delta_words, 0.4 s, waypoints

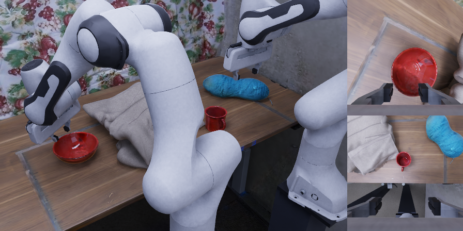R 259 555 1144, -1 100 -1, 82 1 57, 78. L -389 715 1002, 10 98 15, 53 -18 83, 42. Camera 856, 0 54 84, 100 0 0

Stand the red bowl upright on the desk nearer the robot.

L left 14 down 68 near 19 tipaway 12 tipright 8 close 2
